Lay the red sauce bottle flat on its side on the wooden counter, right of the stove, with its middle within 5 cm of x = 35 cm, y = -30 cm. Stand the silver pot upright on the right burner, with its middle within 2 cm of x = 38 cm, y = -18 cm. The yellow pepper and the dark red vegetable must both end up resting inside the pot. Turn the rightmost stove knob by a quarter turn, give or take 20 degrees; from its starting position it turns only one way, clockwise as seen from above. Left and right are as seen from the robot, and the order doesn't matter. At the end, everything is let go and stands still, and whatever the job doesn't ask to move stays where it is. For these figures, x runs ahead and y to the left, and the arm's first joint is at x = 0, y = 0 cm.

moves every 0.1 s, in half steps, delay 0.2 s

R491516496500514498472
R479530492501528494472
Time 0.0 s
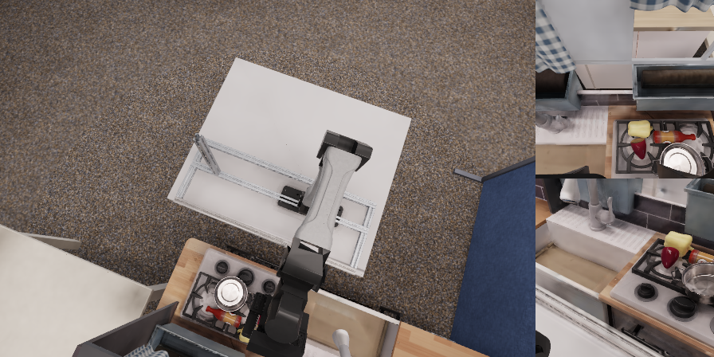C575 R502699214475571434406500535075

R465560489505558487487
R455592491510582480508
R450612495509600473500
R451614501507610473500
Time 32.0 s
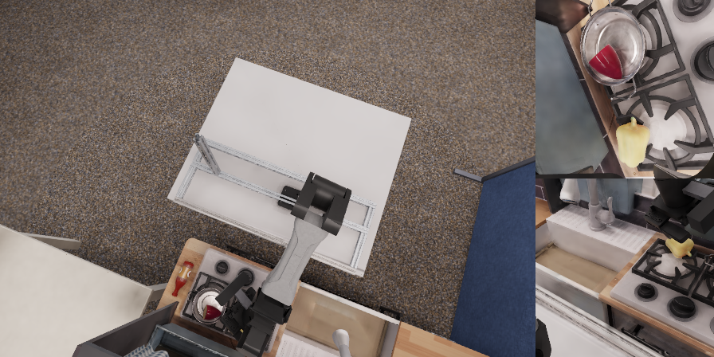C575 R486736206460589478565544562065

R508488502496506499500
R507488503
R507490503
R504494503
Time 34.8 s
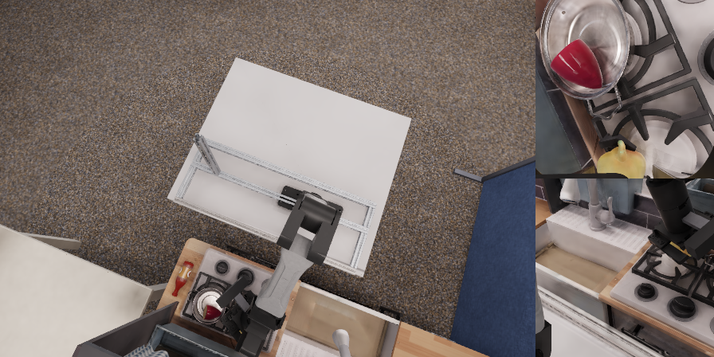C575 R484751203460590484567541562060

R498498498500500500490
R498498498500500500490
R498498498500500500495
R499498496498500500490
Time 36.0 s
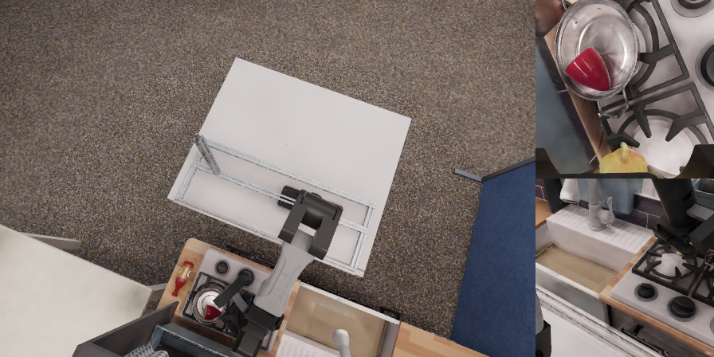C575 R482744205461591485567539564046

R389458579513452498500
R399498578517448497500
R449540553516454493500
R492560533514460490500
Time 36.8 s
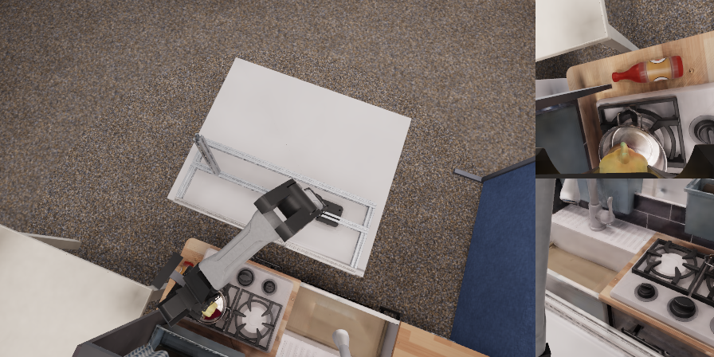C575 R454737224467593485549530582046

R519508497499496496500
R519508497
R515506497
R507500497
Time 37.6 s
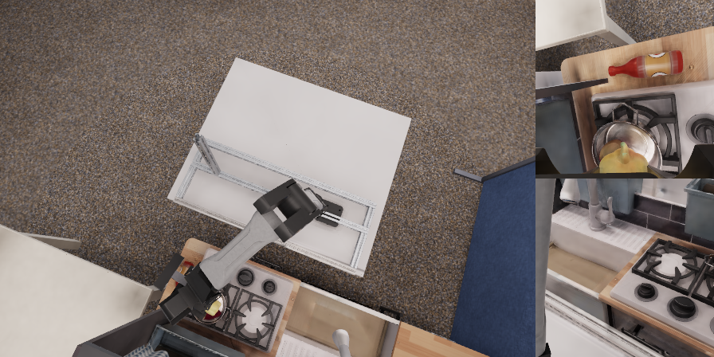C575 R456738224470594484546529584046

R500494498
R500494498
R500496498
R498496498
R498496500
R498496500
R498496500
R498496500
R498496500
R498496500
R498496500
R498496500
R498496500
R498510500500496498500
R498526498503492496500
R498536500503492494500
R502548502506494491500
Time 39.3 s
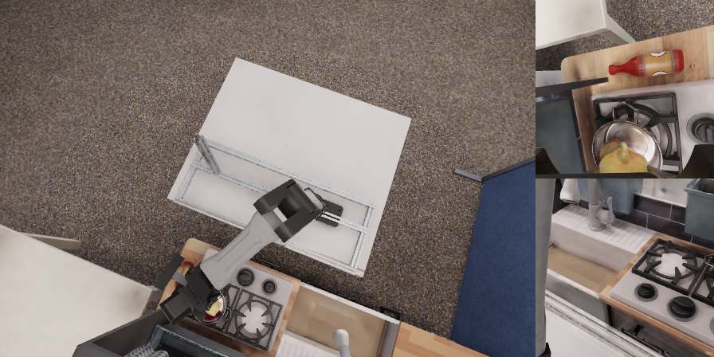C575 R456738224470594484546529584046

R505550505508494489514
R509546506508496489511
R507536505508496491506
R505532505505496493500
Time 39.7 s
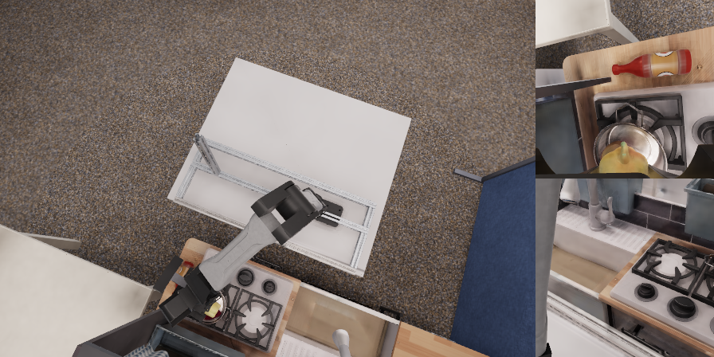C575 R455740223470594483545530584055

R505532505505496493500
R505532505505496493500
R505526505505496493500
R504516503
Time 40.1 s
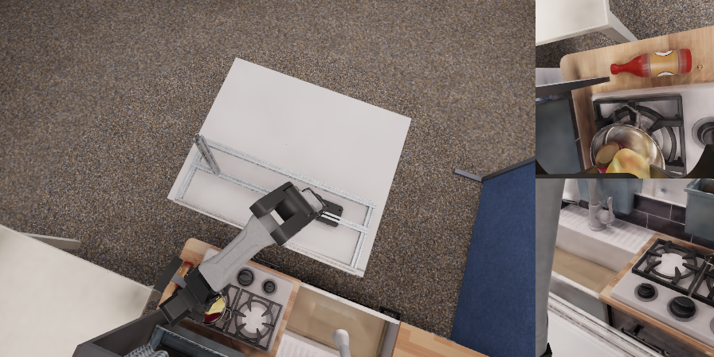C575 R455742223471594483544529585056

R503476505497498504500
R503440507494500509500
R503404527502480513500
R502370545507460518500
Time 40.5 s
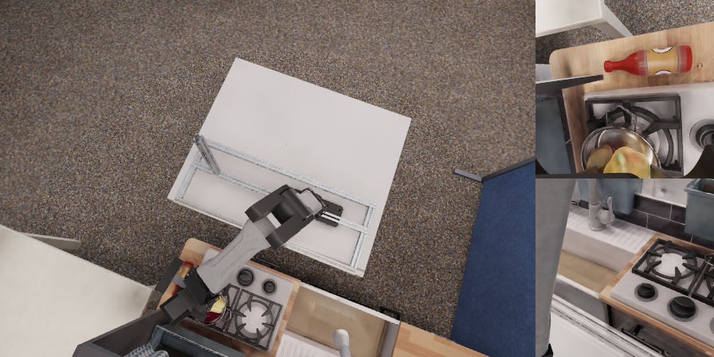C575 R456744223474595485543526586056

R504404574516434521500
R506448595524416525500
R517512601532408522500
R524564598539404522500
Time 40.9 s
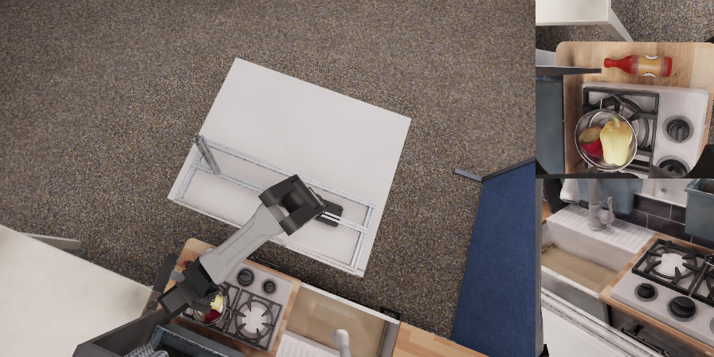C575 R459733232474595486524521595056

R515574570533424517500
R509560551526444511500
R495522528514468511500
R493506517509484508500
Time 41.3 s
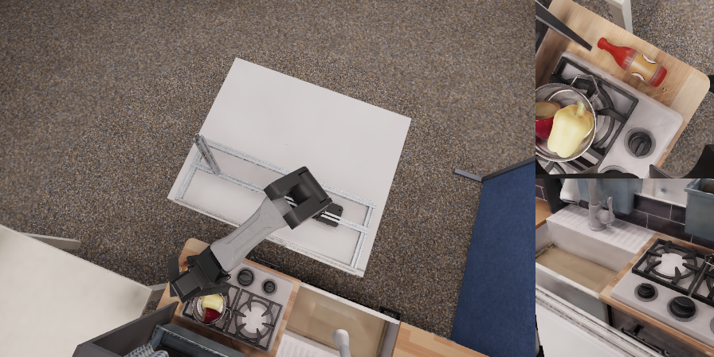C575 R464744243474596487480508598056

R495500515507494505500
R494498511505498505500
R496498511505500505500
R496498509
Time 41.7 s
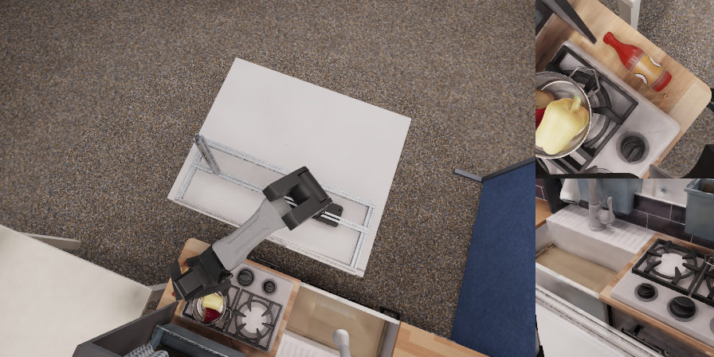C575 R464746245473595487469504595056

R497498507
R497496506
R498494502
R498494500
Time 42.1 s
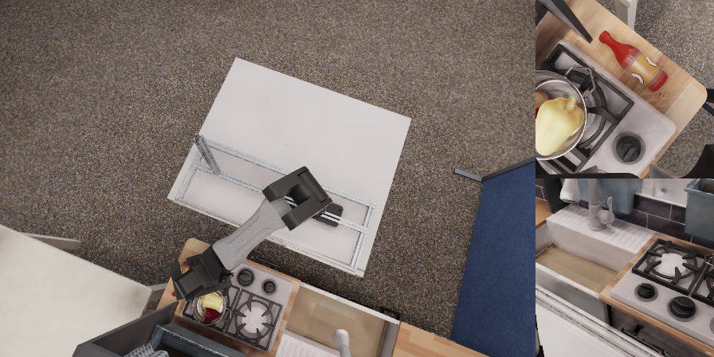C575 R464746246472595489469502595056

R498494500
R498494498
R498494498
R498494498
R498494498
R498496498
hold
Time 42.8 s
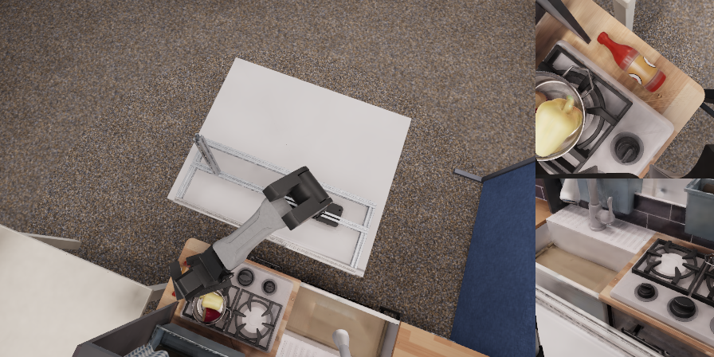C575 R463746246471595490469501595056

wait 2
R500516502501500496500
R497532506503500493500
R499548506506500491500
R503566507509500485500
R507566507509500485500
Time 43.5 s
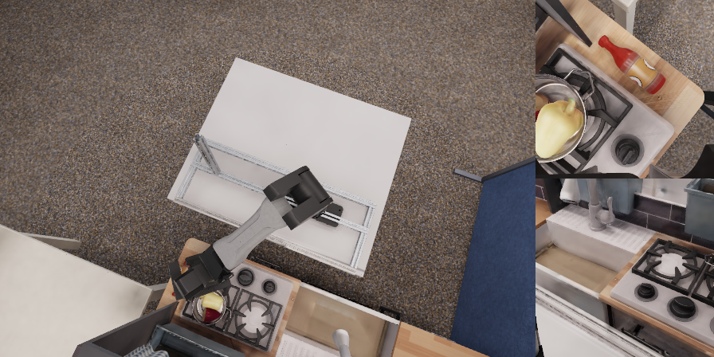C575 R463746246470595489469501595056

R506558509509500485500
R505540507506500491500
R505530507503500493500
R503524507503500494495
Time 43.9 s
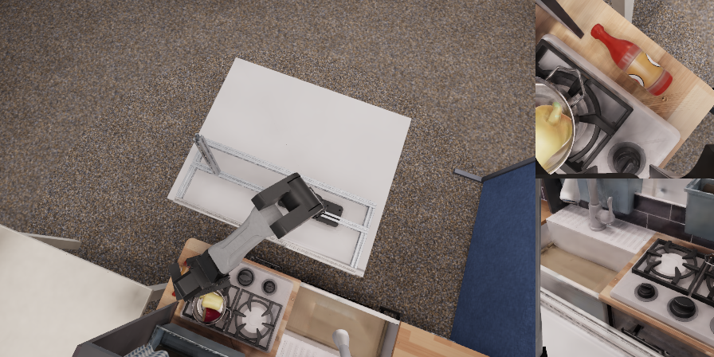C575 R463753246474596492470500595056

R507524507503500493495
R507524507503500493490
R507524507503500493490
R507520507503500493490
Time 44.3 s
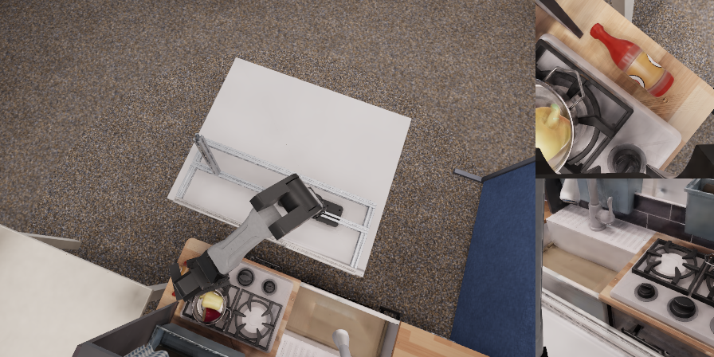C575 R462753246474596492470500595047

R506512503501500496490
R504506501500500498490
R504504501500500498490
R502504500500500498495
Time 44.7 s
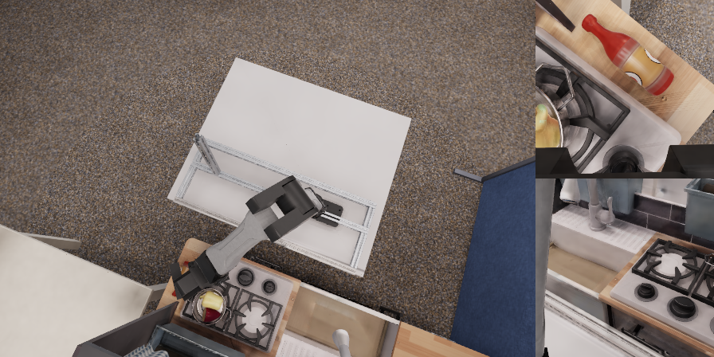C575 R463756247476597494470499595029

R502504500500500498490
R502504500500500498495
R502504500500500498495
R495498495498514500495
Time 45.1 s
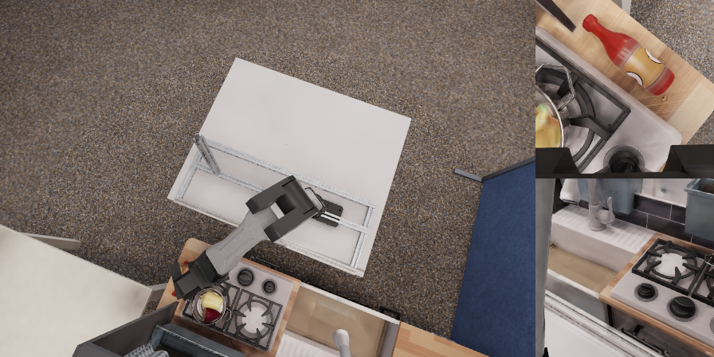C575 R463756247476597494470499595028

R487492491495528503505
R486490489495560503500
R484490487493586503500
R484488487491604502500
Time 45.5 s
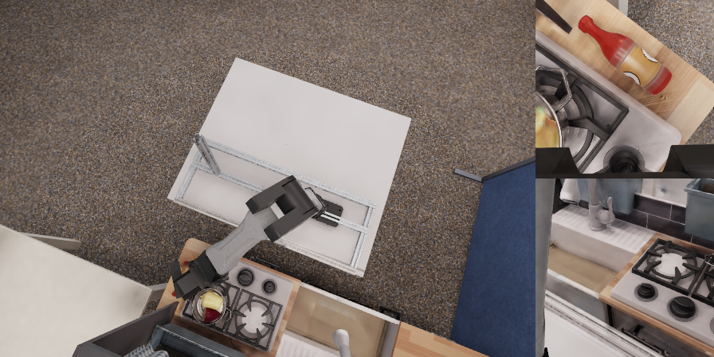C575 R463756247476597495476499597027

R484490487491612502500
R484490487491616504500
R483490484491618506500
R483490484491620506500
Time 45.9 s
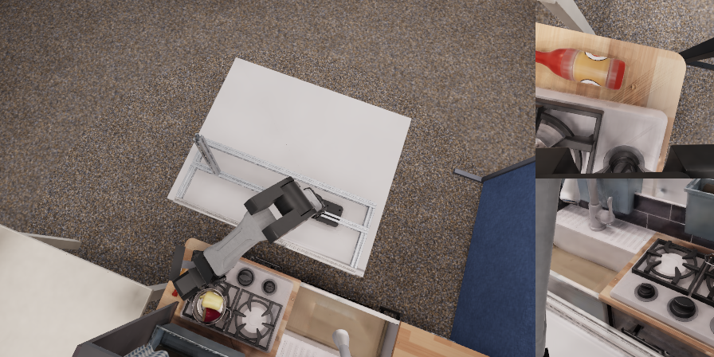C575 R462756248476597506522499598027

R483490482491620506500
R490496488493614505500
R496502491495608503500
R498502491495586503500
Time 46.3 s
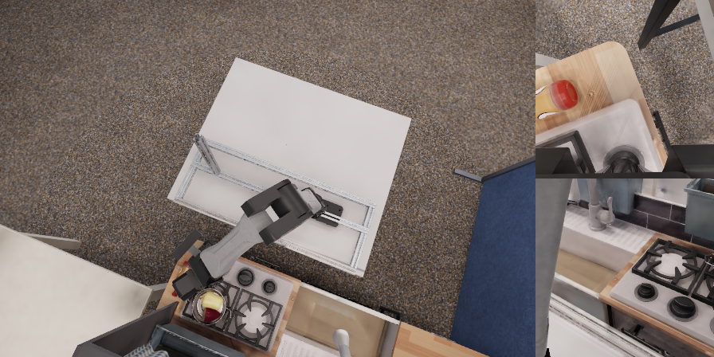C575 R462756249483597518571499570027

R500504492496566501500
R500504492498542502500
R500504492498526500500
R500504492498514500500
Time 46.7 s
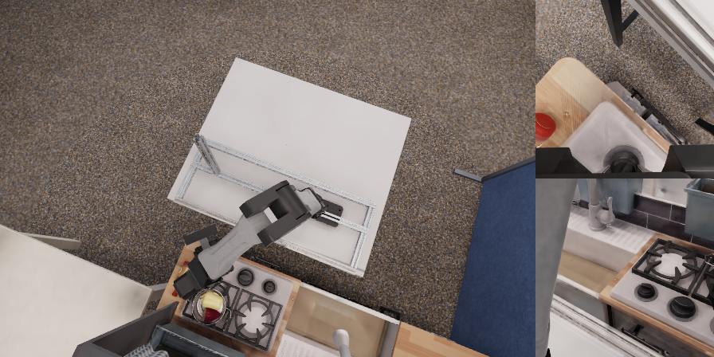C575 R463756249490597523593500537027

R500504492498508498500
R500504492500506498500
R500504492
R500504492
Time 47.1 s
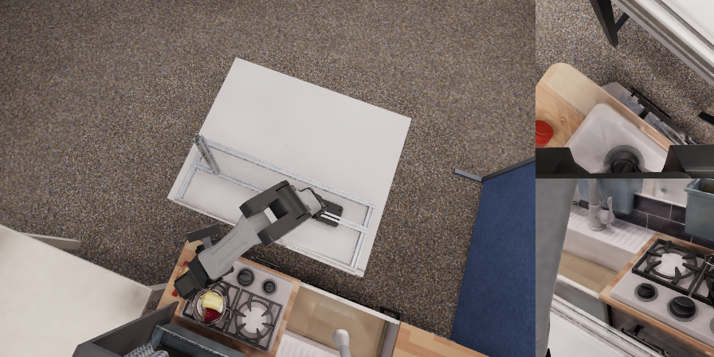C575 R463756249492597523595501531027

R498504491
R500504492500504498524
R500504492500504498524
R498502491498504500515
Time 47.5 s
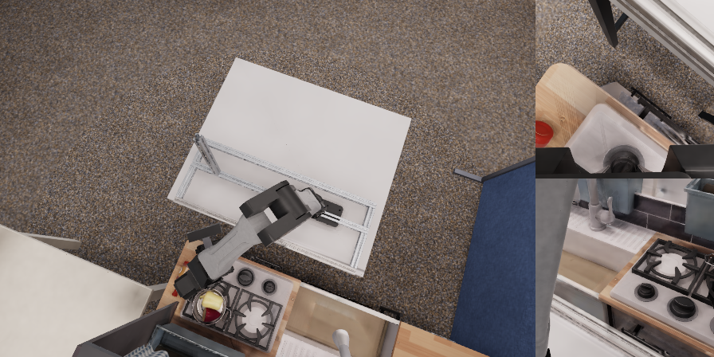C575 R463756249492597524595501530031

R494492489
R492490490
R492490490
R493490493
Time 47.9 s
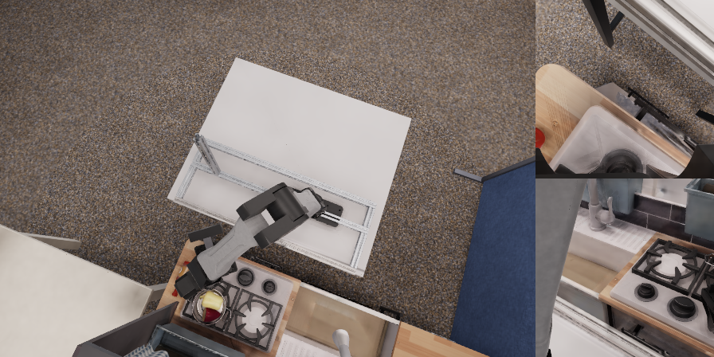C575 R464758249494597524596499528049

R495466495497500507500
R494442497494500511500
R502402490497474514500
R508370481501448515500
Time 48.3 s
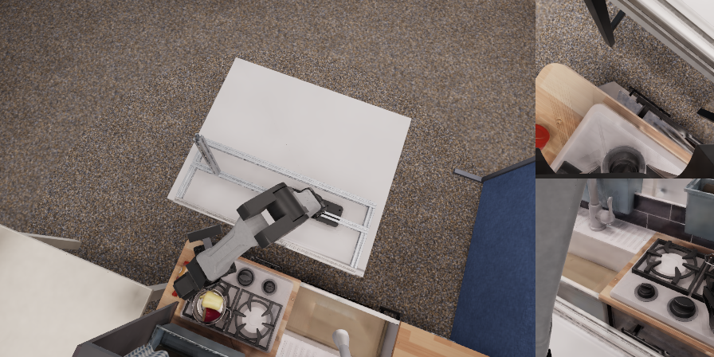C575 R463756249494597524596499528049

R525372464507422516500
R540390459511406514500
R563420459518402512500
R571440461520406512500
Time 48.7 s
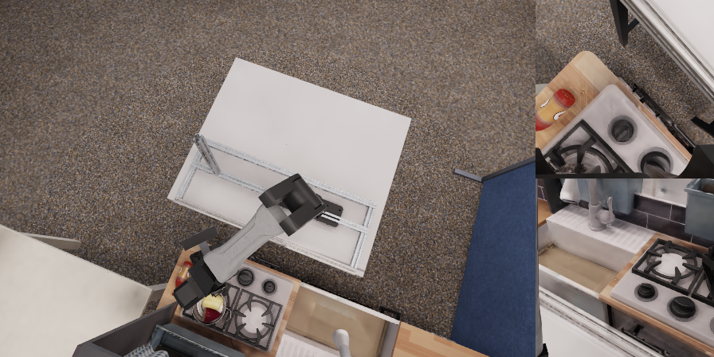C575 R467738244484596521587503550049

R554458472516428511500
R538470483513450509500
R513478496509472508500
R499482504507486507500
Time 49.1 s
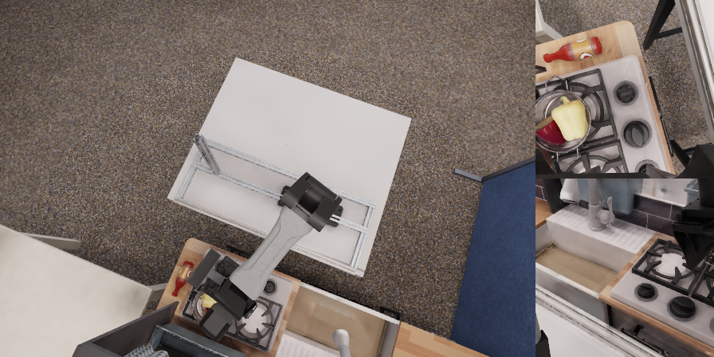C575 R479731235473595518556501583049

R493484507502492509500
R493486505500494508500
R495486505501494506500
R497488506501494506500
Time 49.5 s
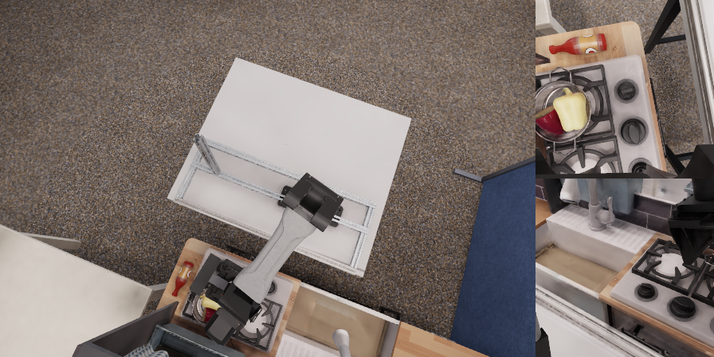C575 R480730235471594519551498586049

R497488504501496504500
R499492504
hold
hold
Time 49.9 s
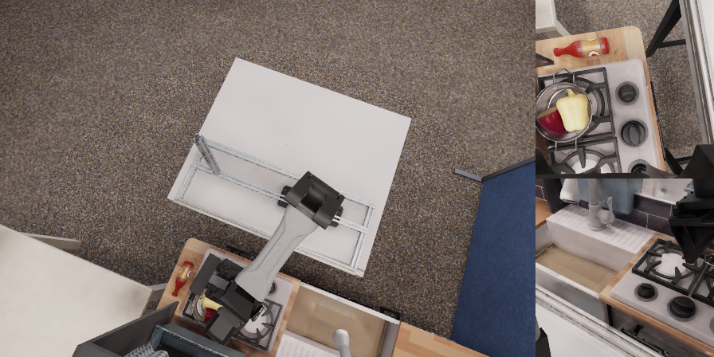C575 R480728236469593519549499587049

hold
hold
hold
hold
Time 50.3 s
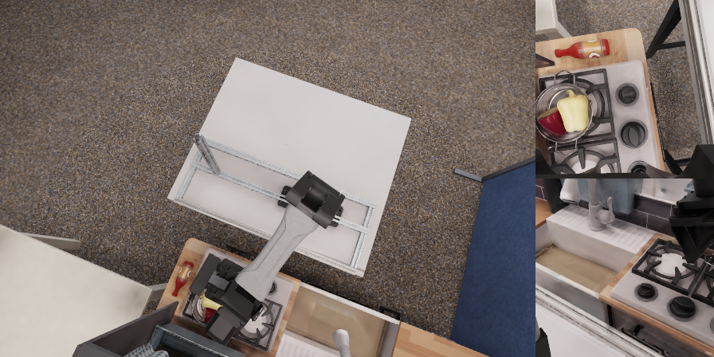C575 R480728236468593519549499587049

hold
hold
hold
hold
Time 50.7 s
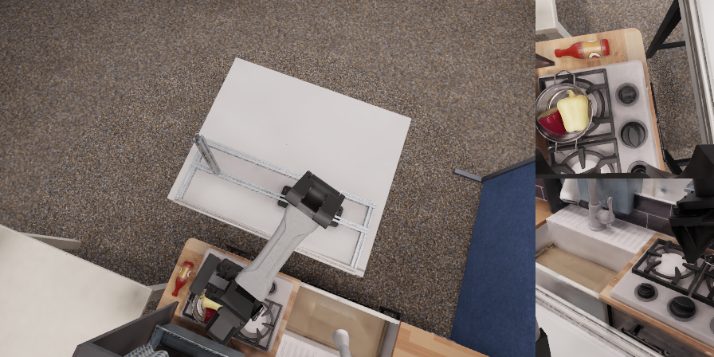C575 R480728236468593519549499587049

hold
hold
hold
hold
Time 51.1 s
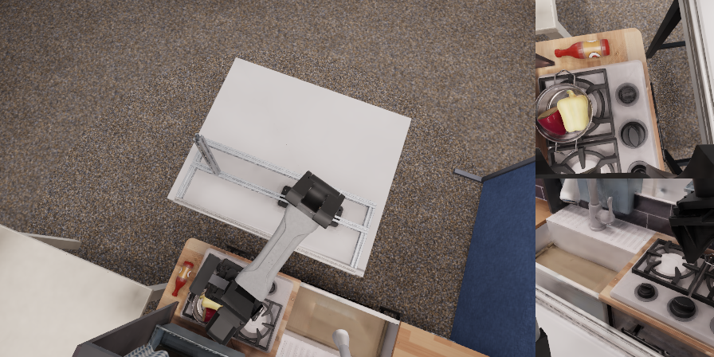C575 R480728236468593519549499587049

hold
hold
hold
hold
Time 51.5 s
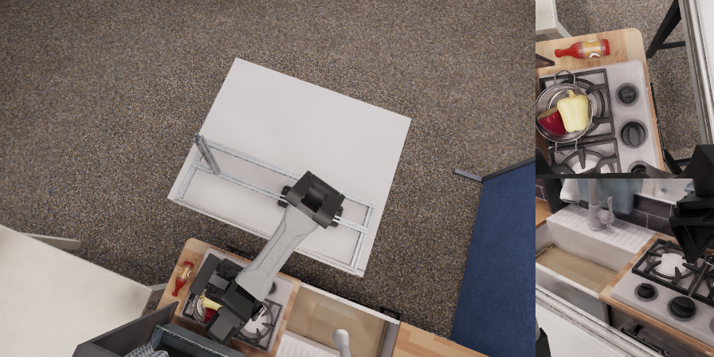C575 R480728236468593519549499587049

done
